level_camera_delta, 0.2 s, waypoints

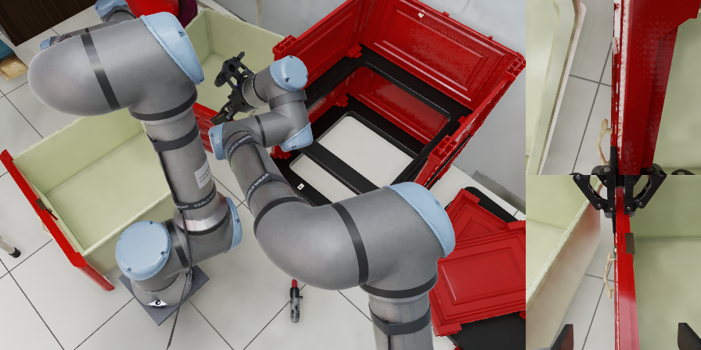R -113 874 717, -56 77 31, 49 0 87, 87. L -275 937 808, 31 94 -16, 45 0 89, 14. Camera 1119, 0 86 51, 100 0 0

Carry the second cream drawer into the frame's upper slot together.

R499507501499501499500 L500500500500502499486
